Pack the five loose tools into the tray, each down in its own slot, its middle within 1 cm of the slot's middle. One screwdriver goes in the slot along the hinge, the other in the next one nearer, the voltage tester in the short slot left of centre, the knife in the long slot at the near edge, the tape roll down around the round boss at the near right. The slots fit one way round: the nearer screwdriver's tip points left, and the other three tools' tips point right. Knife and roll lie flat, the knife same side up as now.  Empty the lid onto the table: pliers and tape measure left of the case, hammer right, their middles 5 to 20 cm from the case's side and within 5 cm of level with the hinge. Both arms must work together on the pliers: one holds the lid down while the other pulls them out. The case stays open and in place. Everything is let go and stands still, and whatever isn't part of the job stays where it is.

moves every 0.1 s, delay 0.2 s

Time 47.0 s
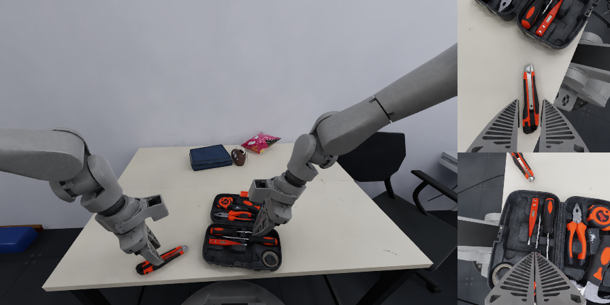C532 R522641344466594498496500600000e606506311 L447644328518598510546500411044e386502281 E500533

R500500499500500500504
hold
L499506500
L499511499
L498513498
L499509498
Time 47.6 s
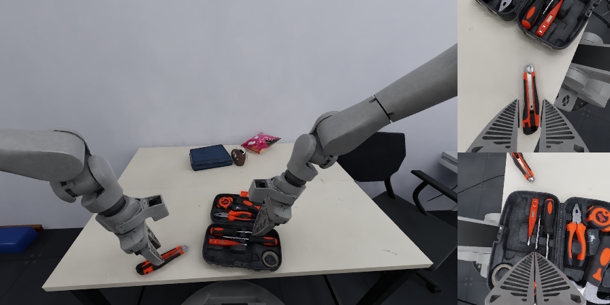C532 R522641344466594498496500600000e606506311 L447645329518598510546500411044e386503282 E500533

L499507499
L500507500
L500506501
L500506500
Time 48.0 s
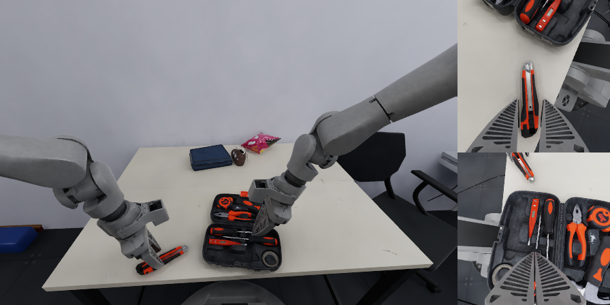C532 R522641343466594498496500600000e606506311 L447648328518598509546500411044e387504283 E500533

L499506500
L499505500
L500504501
L500503501
